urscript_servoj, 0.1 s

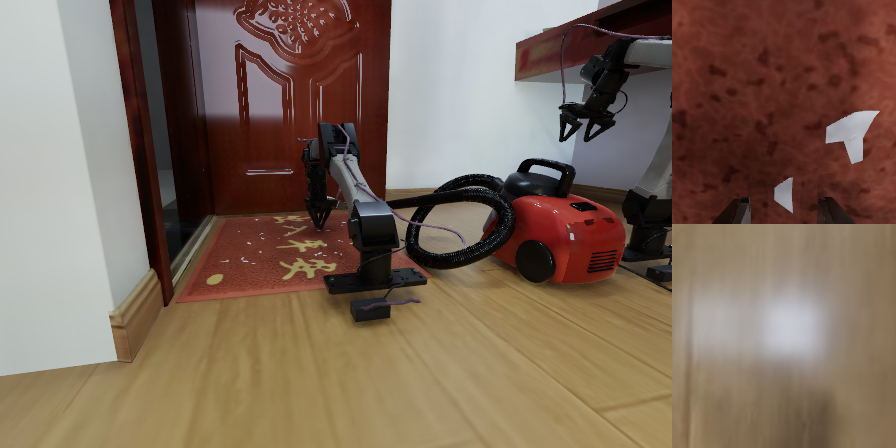R joints -12 74 91 -80 -6 -12, 271 -390 319, 47 1 -89, 2 -100 0, 90. L joints 3 152 139 -76 0 78, 507 373 34, 1 0 -100, -97 -26 -1, 21. Camera -569 560 306, 95 -22 -24, -23 -97 0
servoj([-0.2169, 1.2889, 1.5942, -1.3998, -0.1052, -0.2127]) # right
rq_move(0) # right
servoj([0.0440, 2.6510, 2.4239, -1.3326, 0.0004, 1.3572]) # left
rq_move(194) # left

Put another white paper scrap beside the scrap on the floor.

servoj([0.0438, 2.6414, 2.4172, -1.3316, -0.0001, 1.3573]) # left
rq_move(191) # left
